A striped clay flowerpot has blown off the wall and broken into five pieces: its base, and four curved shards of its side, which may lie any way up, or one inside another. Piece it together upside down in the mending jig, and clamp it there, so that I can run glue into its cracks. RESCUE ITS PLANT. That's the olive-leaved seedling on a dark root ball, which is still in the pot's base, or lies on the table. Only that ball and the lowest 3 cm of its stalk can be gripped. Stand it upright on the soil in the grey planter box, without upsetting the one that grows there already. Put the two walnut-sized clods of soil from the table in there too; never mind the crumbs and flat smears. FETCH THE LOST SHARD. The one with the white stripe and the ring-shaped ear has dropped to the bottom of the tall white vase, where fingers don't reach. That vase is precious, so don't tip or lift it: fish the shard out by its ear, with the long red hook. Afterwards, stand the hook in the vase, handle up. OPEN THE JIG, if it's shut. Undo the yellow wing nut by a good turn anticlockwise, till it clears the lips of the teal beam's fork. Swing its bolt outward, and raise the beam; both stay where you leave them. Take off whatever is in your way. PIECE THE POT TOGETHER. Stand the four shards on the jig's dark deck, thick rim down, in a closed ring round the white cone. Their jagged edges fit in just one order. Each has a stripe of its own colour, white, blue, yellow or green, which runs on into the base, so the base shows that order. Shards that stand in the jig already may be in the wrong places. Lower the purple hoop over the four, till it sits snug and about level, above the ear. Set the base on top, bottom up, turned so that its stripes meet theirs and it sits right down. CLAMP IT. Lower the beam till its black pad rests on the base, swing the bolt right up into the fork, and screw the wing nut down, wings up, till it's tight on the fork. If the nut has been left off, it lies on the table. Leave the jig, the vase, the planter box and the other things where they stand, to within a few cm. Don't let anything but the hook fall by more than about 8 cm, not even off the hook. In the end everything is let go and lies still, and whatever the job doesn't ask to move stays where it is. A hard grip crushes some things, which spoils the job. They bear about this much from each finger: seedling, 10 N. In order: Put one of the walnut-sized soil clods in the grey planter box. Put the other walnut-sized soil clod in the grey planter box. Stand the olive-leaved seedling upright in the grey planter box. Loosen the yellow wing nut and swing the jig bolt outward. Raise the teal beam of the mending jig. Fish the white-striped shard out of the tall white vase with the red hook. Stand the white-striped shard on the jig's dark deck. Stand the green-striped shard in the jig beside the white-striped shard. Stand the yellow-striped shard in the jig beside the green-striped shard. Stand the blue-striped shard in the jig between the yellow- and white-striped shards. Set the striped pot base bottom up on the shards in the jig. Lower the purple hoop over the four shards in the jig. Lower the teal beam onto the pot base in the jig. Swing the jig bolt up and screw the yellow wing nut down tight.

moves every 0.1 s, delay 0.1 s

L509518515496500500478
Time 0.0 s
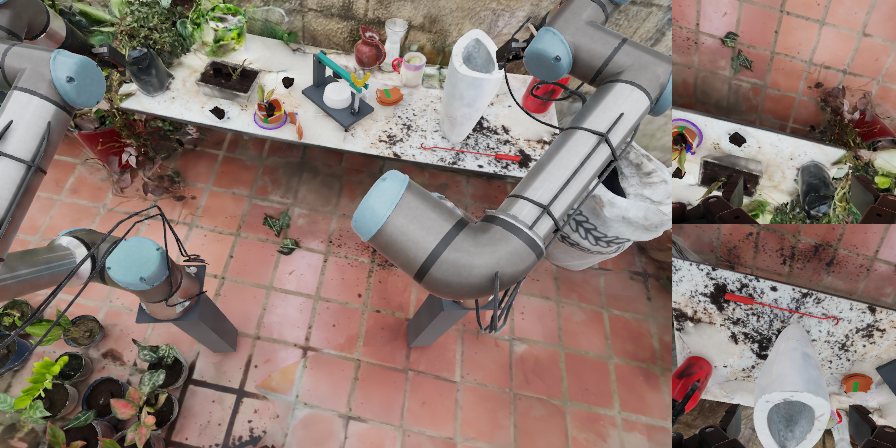C561 R606643434501587549400504495088 L369645423497588548400501493088

L518536530492500500478
L527554545489501500478
L533566554486501499490
L536572558485501499493
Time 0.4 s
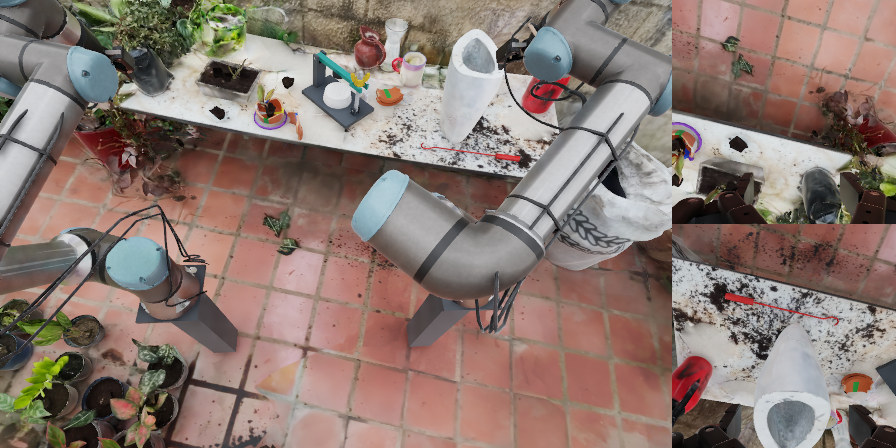C561 R606643434501587549400504495088 L373652429497590544400500493069

L538575560484501499500
L539576561484501499500
L539576562484501499500
L539575562484501499500
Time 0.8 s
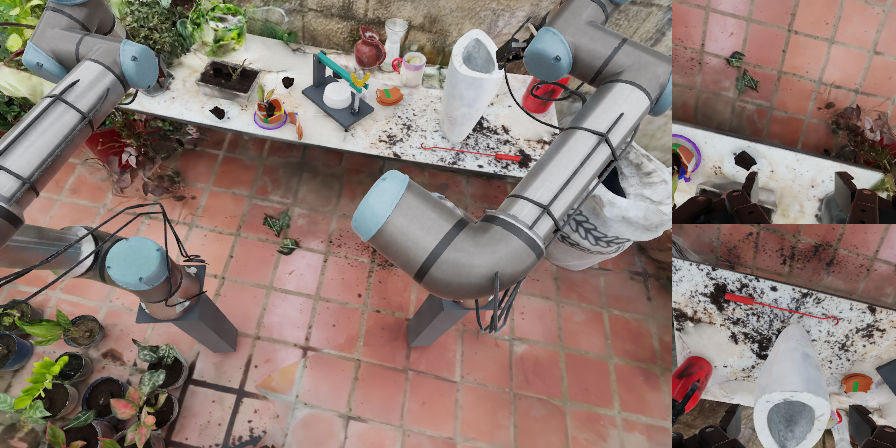C561 R606643434501587549400504495088 L381670443498595531400500494066

L539575562484501499500
L539575562484501500500
L539576563484501500500
L539576563484501500500
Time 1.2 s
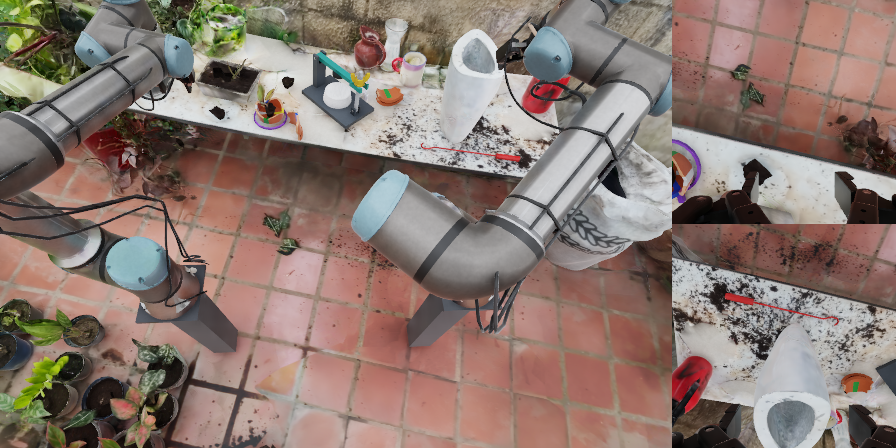C561 R606643434501587549400504495088 L390688458499598518400500494066

L539576563484501499500
L533564553487500499500
L527553543489500499500
L518535528493500499500
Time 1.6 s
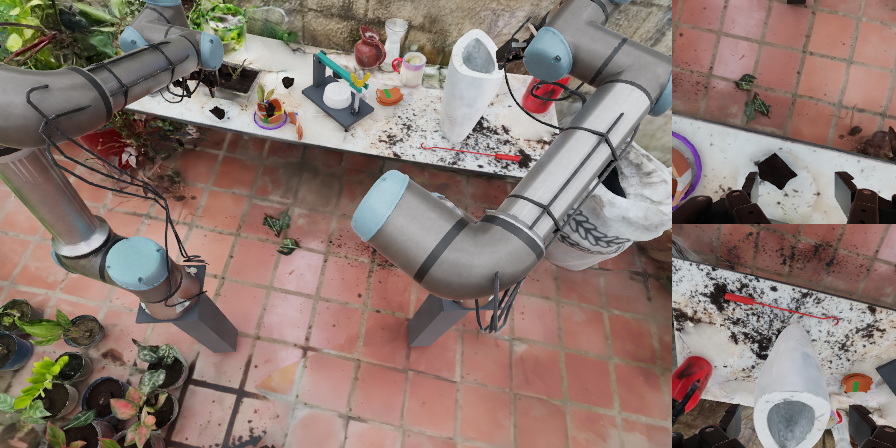C561 R606643434501587549400504495088 L399705473499600506400500495066

L512522517495500500500
L507511510
L504505505
L502502503
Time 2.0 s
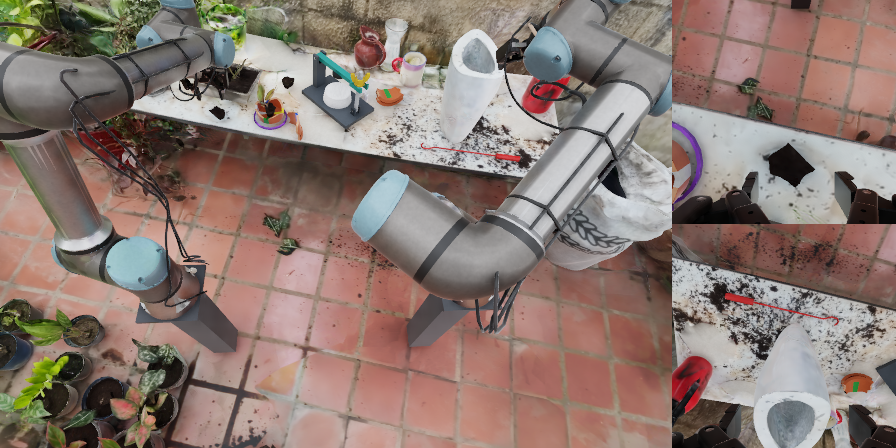C561 R606643434501587549400504495088 L402712478500600500400500495066

L502501502
hold
hold
hold
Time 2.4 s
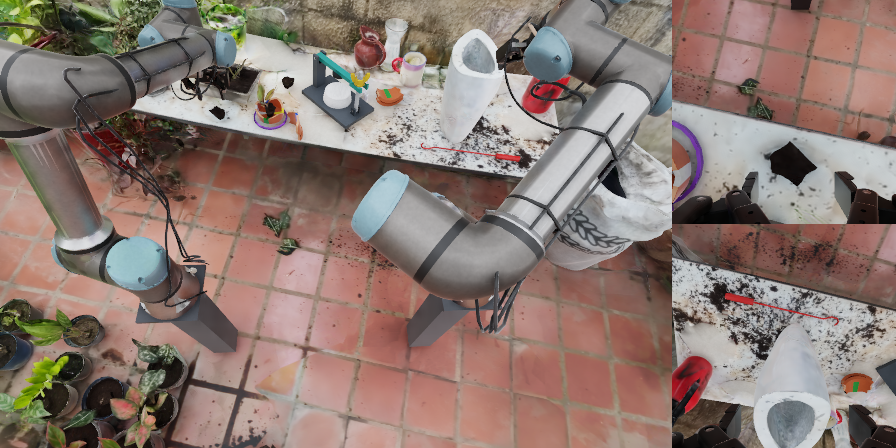C561 R606643434501587549400504495088 L402712478499600500400499495066

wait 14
L500504499500514500500
L500508499500527500500
L500511498500540500500
L500514498500548500500
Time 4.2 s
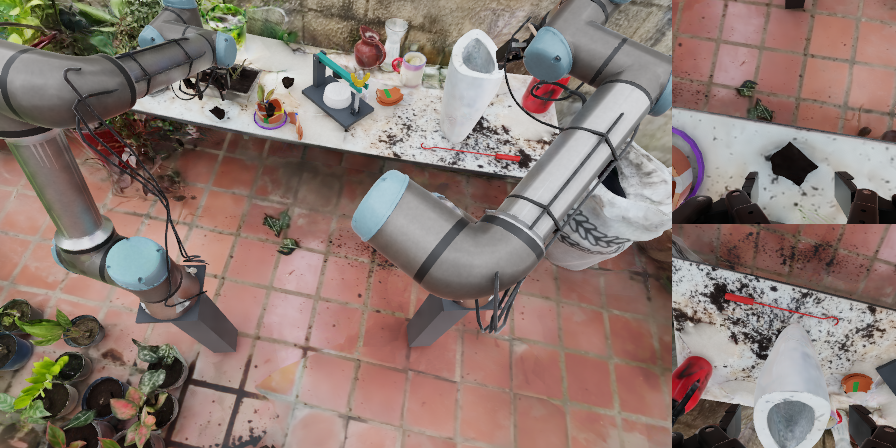C561 R606643434501587549400504495088 L403713478500600500400500504066

L500516498500553500500
L500517498500555500500
L500517498500556500500
L500517498500557500500
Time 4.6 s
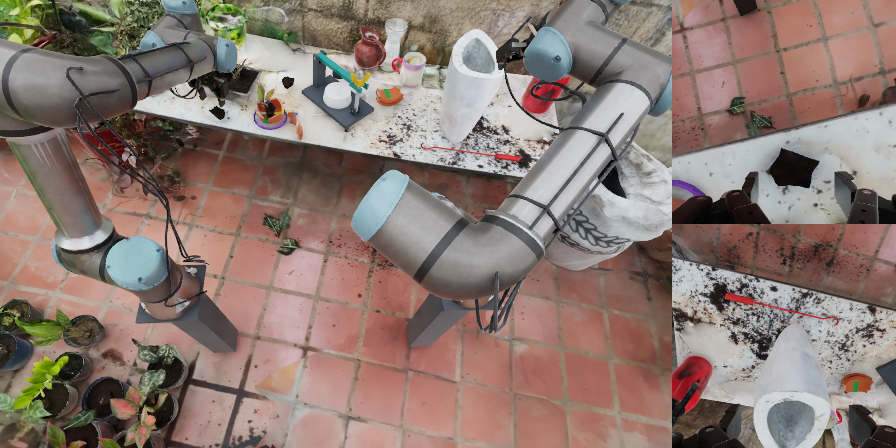C561 R606643434501587549400504495088 L402716478500600500411500545066

L500518498500557500500
L501518498500557500500
L501518498500556500500
L501518498500555500500
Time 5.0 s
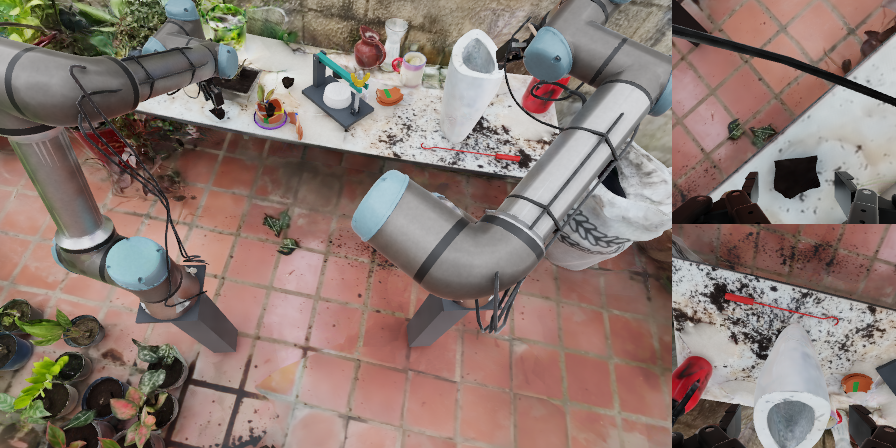C561 R606643434501587549400504495088 L402720478500600501441500581066

L501520498500550500500
L501521498500546500500
L501526498500534500500
L501530499500523500500
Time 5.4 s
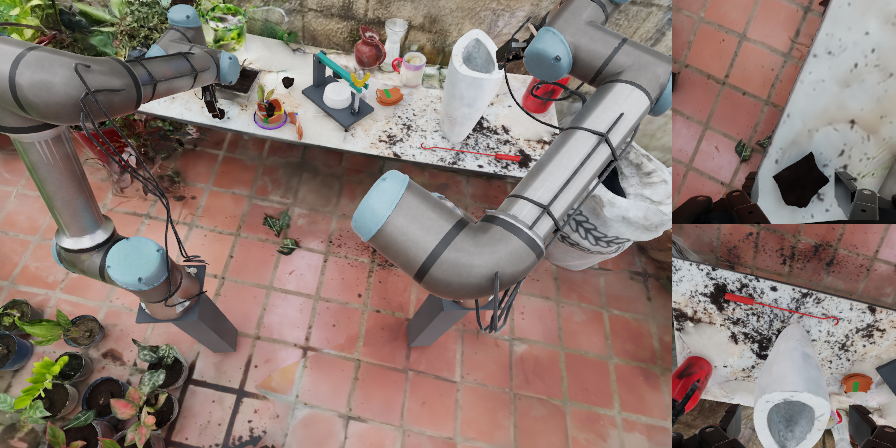C561 R606643434501587549400504495088 L402724477501600501480499598066

L501528499500513500500
L501524499500507500500
L501517499499503500500
L501511500
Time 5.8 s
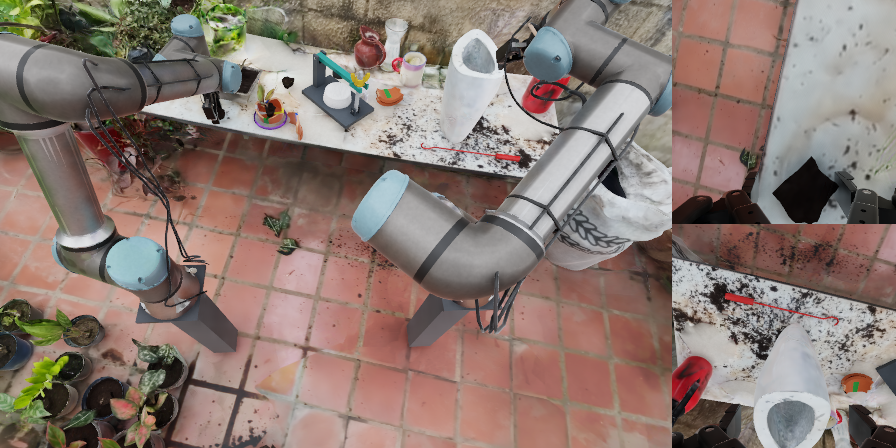C561 R606643434501587549400504495088 L402730477501600501494499600066

L501507500499501500460
L500504500500500500460
L500502500500500500460
hold
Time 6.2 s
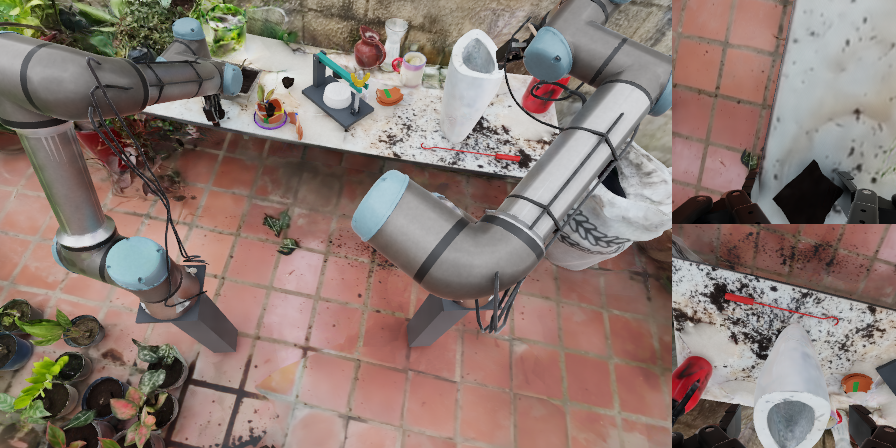C561 R606643434501587549400504495088 L402732477501600500495500600058

L500502500500500500460
L499500497499500501464
L499498496499500501470
L500498497500500501471
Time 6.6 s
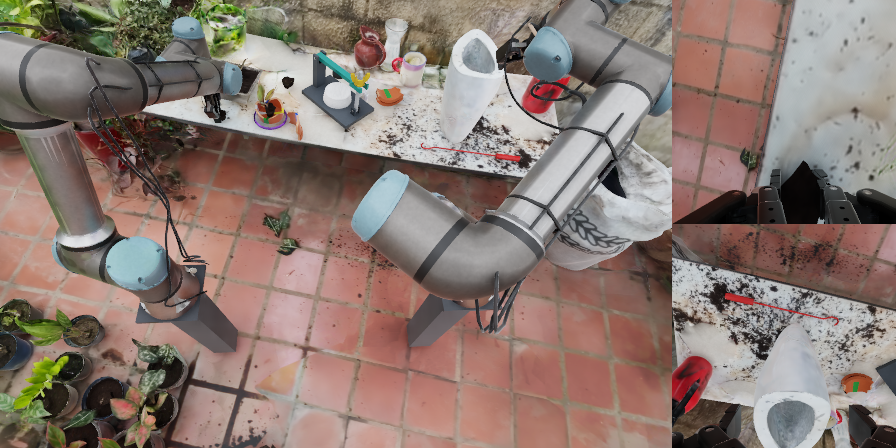C561 R606643434501587549400504495088 L403731477501600501495499600029

L500498498500500500471
L500498499500500500472
hold
hold
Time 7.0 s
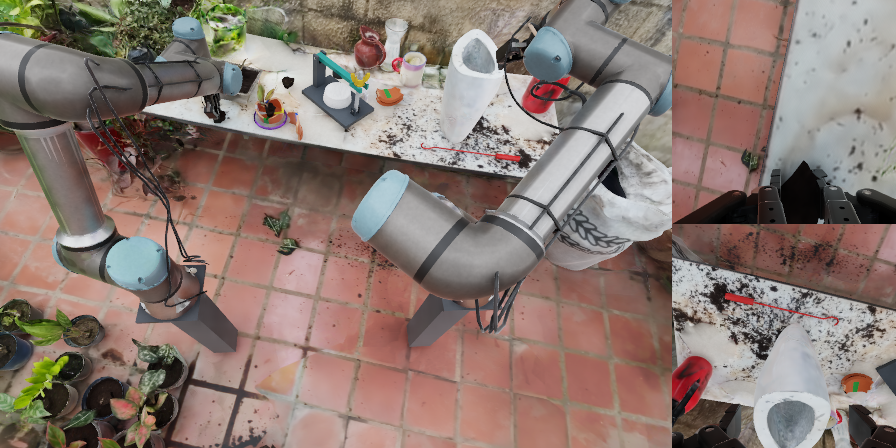C561 R606643434501587549400504495088 L403731476501600500495500600028

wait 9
L500486501
L500471502
L499452517500497500490
L497439532500495500490
L496433550500492500490
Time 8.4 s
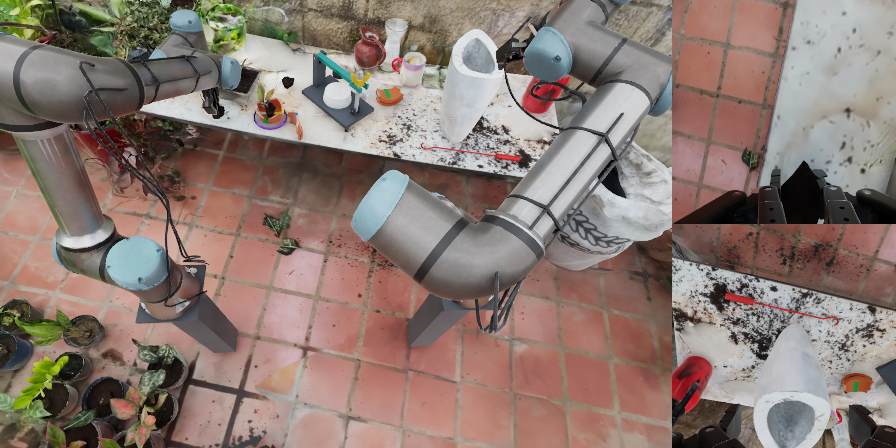C561 R606643434501587549400504495088 L403725478501600500495500600028

L495431564500490500490
L494449577499489500490
L493467587499489500490
L493492584499490500490
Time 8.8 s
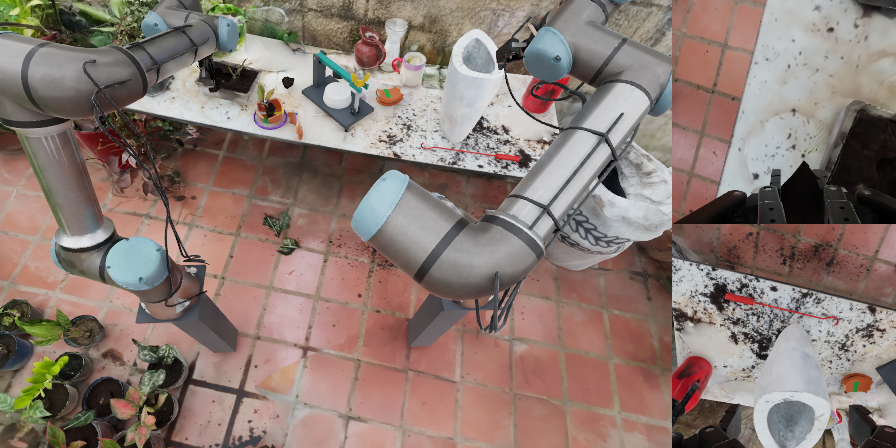C561 R606643434501587549400504495088 L402709492501600501487500599028

L493513579500490501490
L495530558500493501490
L497540538500495501490
L498539522
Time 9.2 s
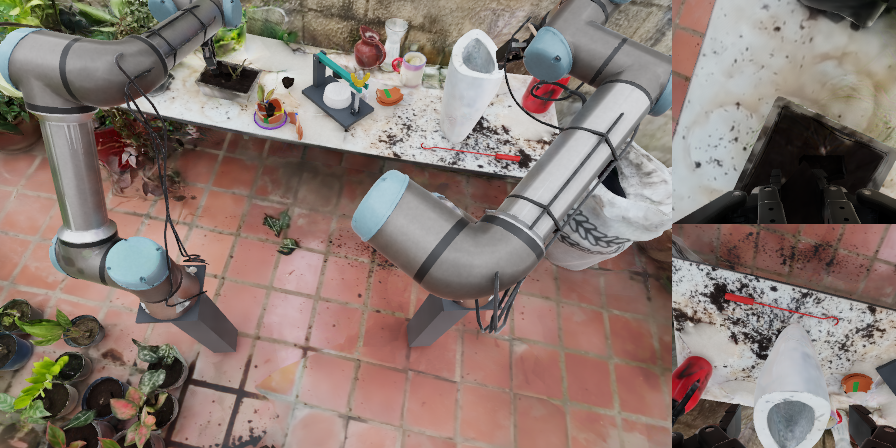C561 R606643434501587549400504495088 L400709511500600500480500598028

L499534511
L499524505500499500522
L499516502500500500522
L499511500499500500522
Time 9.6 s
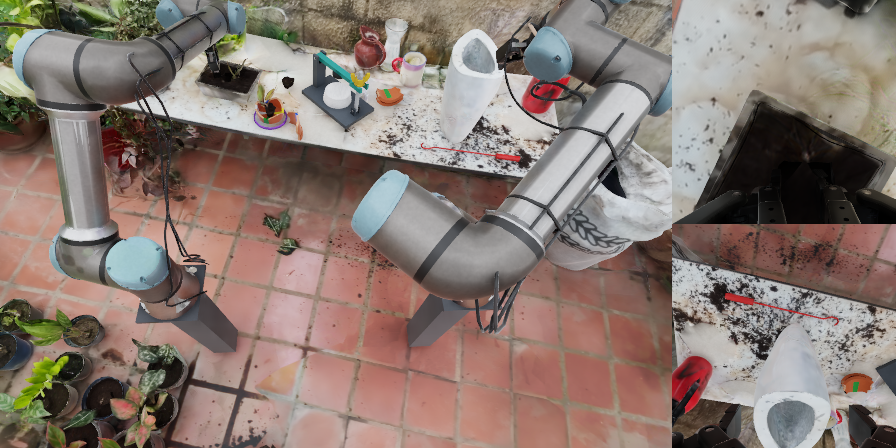C561 R606643434501587549400504495088 L400717515500600501478499598028

L500507499499500500522
L500505499499500500515
L500504499
L500503499
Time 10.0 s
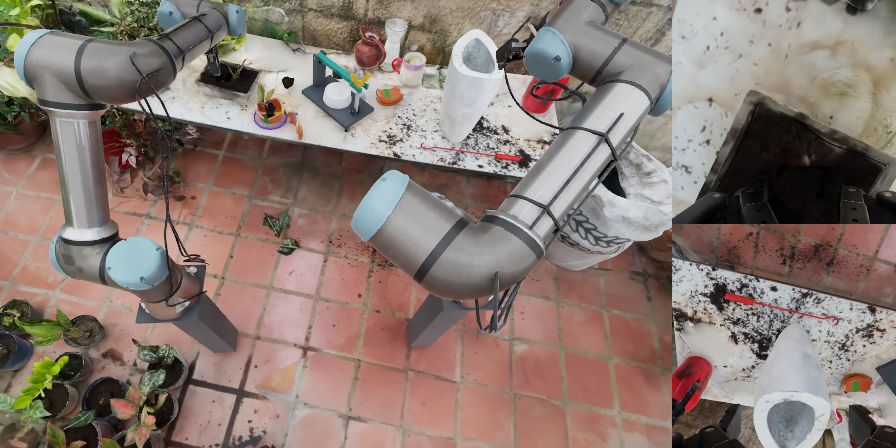C561 R606643434501587549400504495088 L400718515500600501478499598050

L500503499
L500502499
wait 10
L500482500
L500464500
L500457500
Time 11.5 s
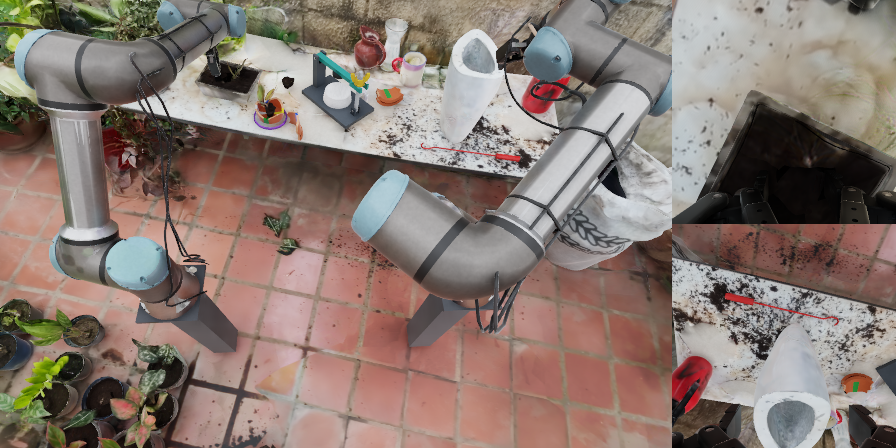C561 R606643434501587549400504495088 L400718515500600500478500598050

L500454501
L522469503501502500516
L544484506501504500516
L565496508501506500516
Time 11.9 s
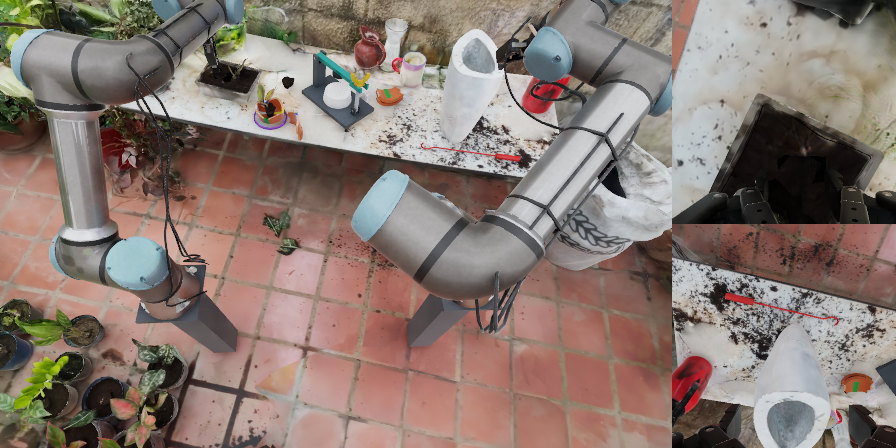C561 R606643434501587549400504495088 L401710515500600499478501598050

L579504510501507500516
L586510511500507500500
L590511511500507500500
L592512511500507500500
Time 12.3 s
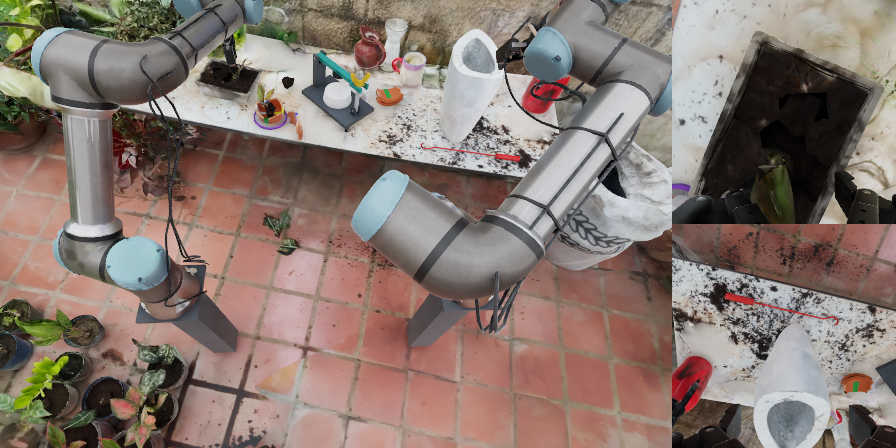C561 R606643434501587549400504495088 L418710517500600500484500599066

L592513511500508500500
L593513511500508500500
L593513511501508500500
L579511509501507500500
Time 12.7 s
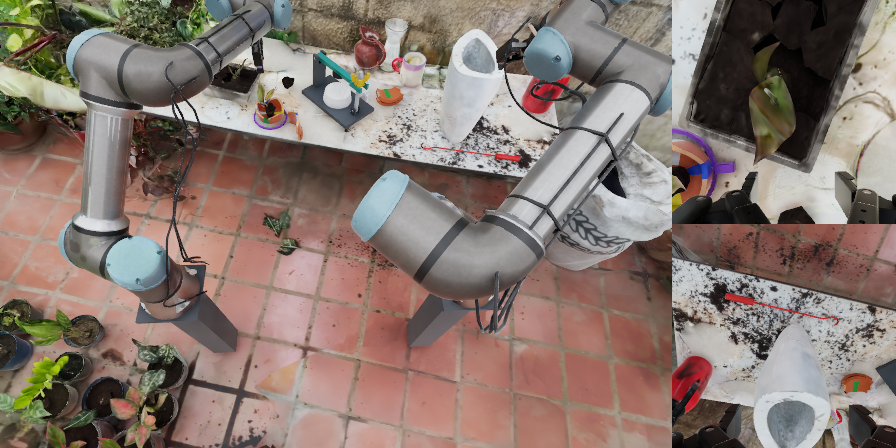C561 R606643434501587549400504495088 L439713520500600500490500599066

L564508507501505500500
L543505505500503500500
L526502503
L514501502
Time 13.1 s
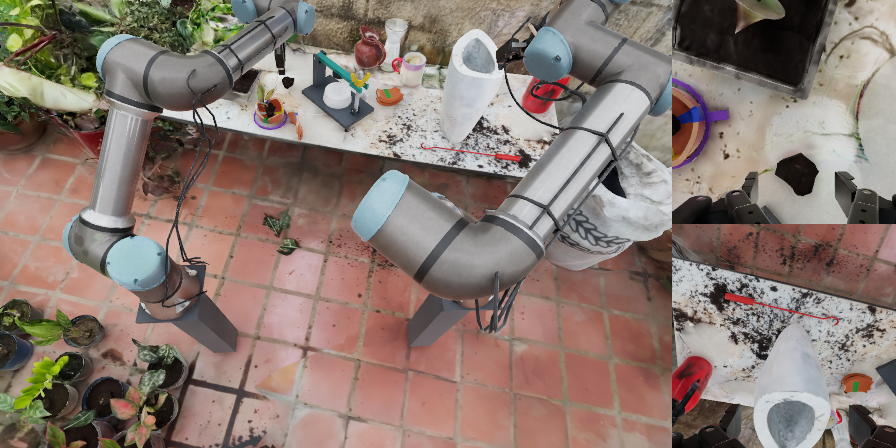C561 R606643434501587549400504495088 L455716522500600500494500600066

L508499501
L505499500
L503498500
L502499500
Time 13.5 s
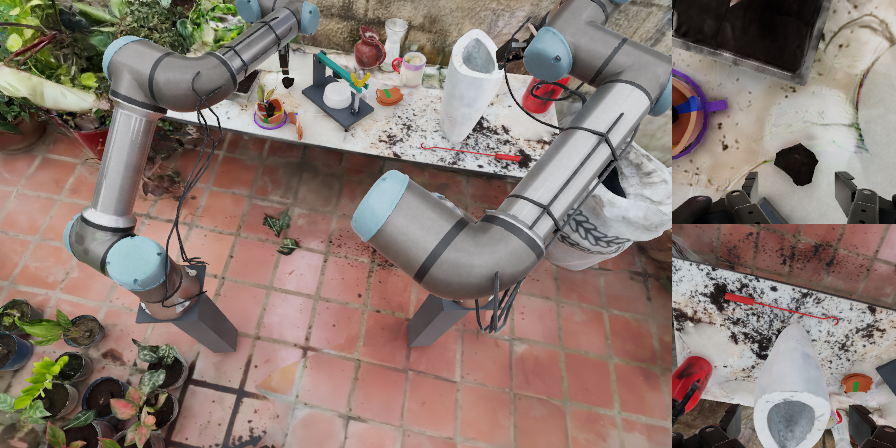C561 R606643434501587549400504495088 L458716522500600500495501600066

hold
hold
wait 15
L499505501500487500500
L499511501500473500500
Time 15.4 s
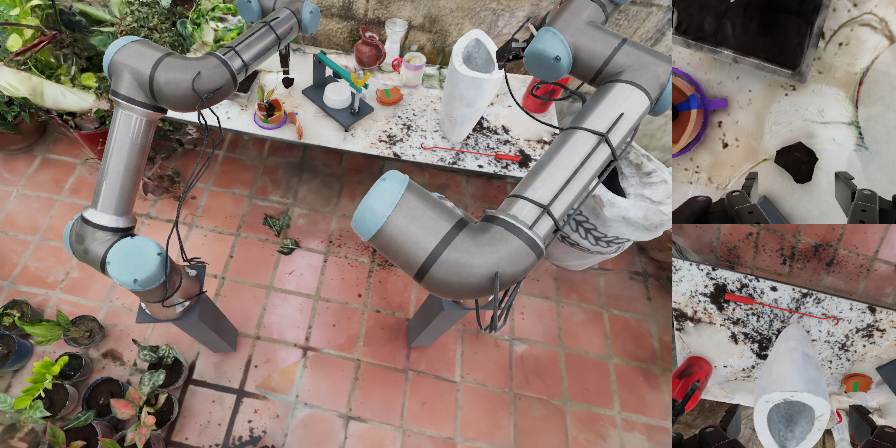C561 R606643434501587549400504495088 L458716522500600500495500600066

L498517502501460500500
L498523502501451500500
L498526502500447500500
L498528503500445500500
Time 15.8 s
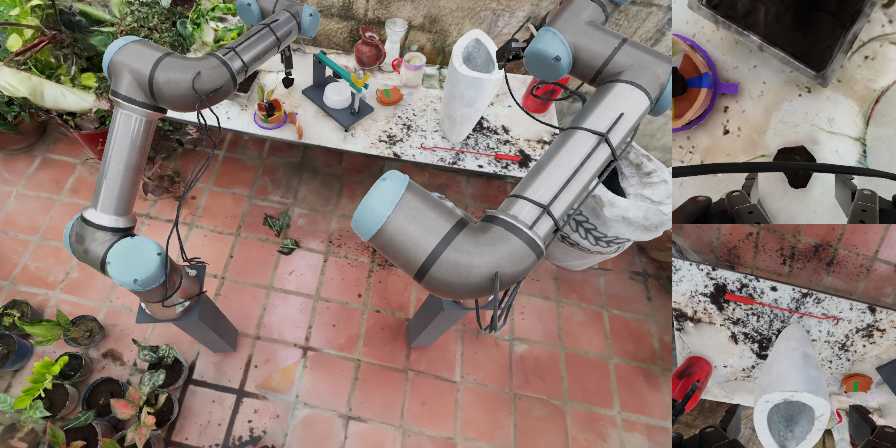C561 R606643434501587549400504495088 L458719523500600501467500594066

L498530502500449500500
L498531502500454500500
L499534501500466500500
L499536501500478500500
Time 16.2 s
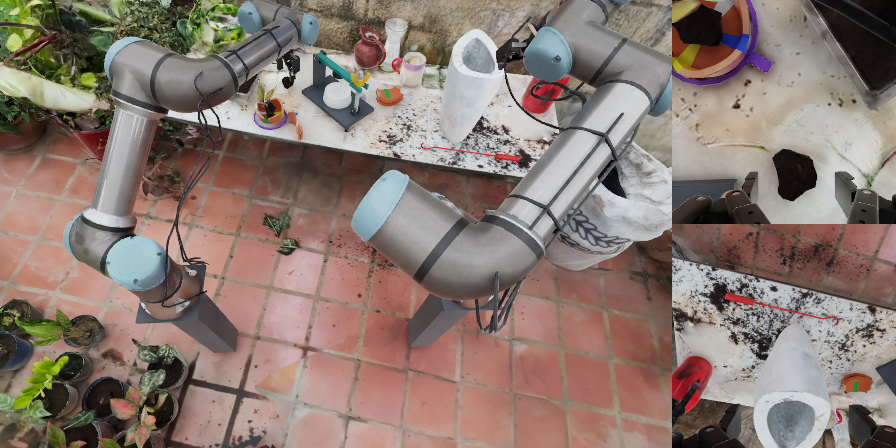C561 R606643434501587549400504495088 L457725523500600501431499572066

L500532501500487500500
L500528500499493500500
L500520500499497500500
L500514500
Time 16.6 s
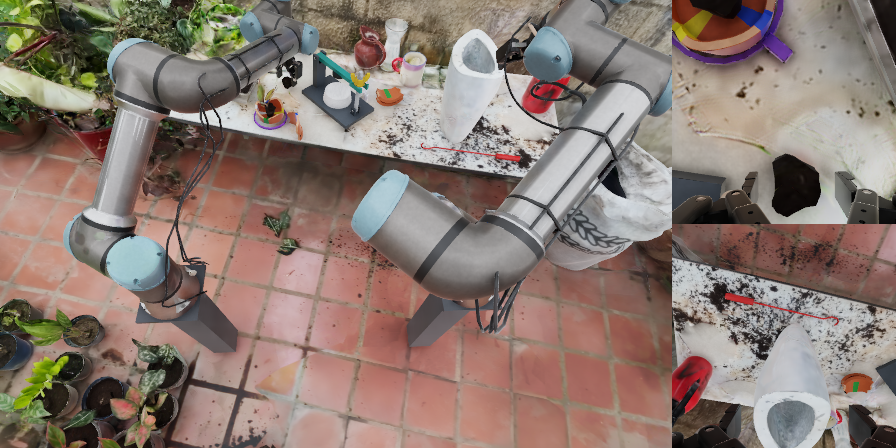C561 R606643434501587549400504495088 L457732523500600501421499561066

L500509499500499500460
L500506499500500500460
L500505499500500500460
L500503500
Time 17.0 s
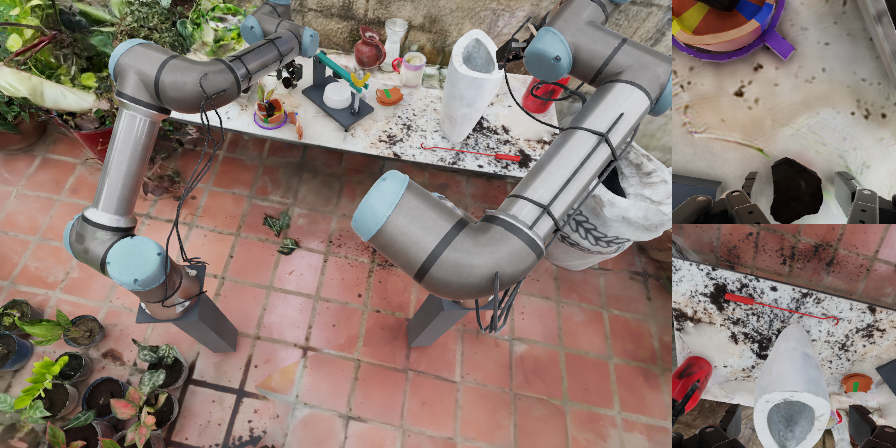C561 R606643434501587549400504495088 L457734523500600501421499561058

L500502500500500500460
L501501500500500500463
L500501500500500500467
L500501500500500500467
